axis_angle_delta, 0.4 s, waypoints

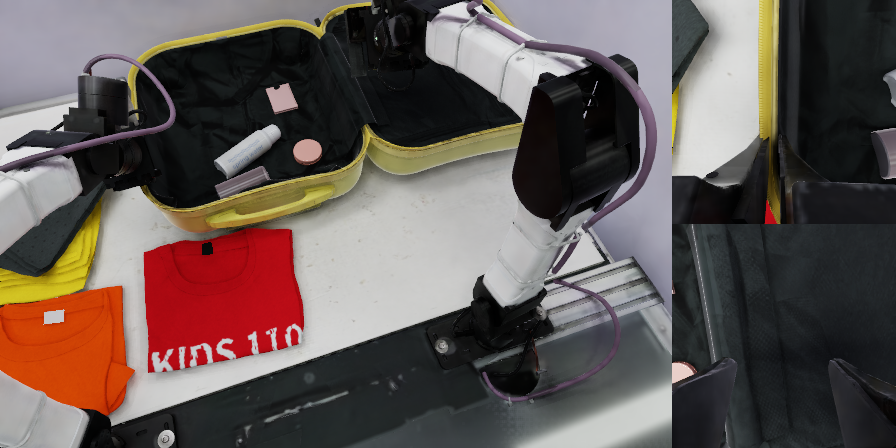R 455 -272 184, 72 -13 -68, -16 -99 2, 68. L 402 172 118, 66 1 -75, 1 -100 -1, 9. Camera -117 -8 719, 47 -15 -87, -31 -95 -1

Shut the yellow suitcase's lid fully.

right position: -2.1 -5.0 0.2; rotation: -0.24 -0.90 -0.37 4.2
left position: 0.4 1.3 0.1; rotation: -0.03 0.06 -1.00 1.2; gripper: 0.0
